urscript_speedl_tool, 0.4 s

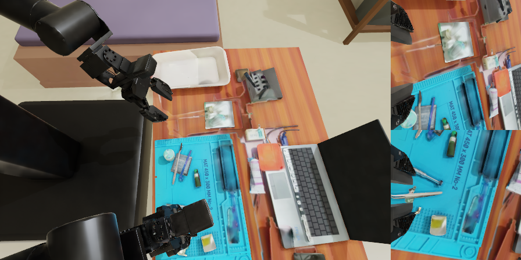R -35 597 -32, 28 96 6, 33 -4 -94, 29. L -90 571 323, 61 79 -7, -15 3 -99, 61. Camera 714, 0 92 39, 100 0 0

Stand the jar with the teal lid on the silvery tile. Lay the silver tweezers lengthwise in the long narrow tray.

speedl(in_tool([-0.004, 0.005, 0.102, 0.09, -0.61, -0.13]), a=5) # right
rq_move(171) # right
speedl(in_tool([-0.037, 0.119, 0.060, -0.05, -0.34, 0.06]), a=5) # left
rq_move(86) # left
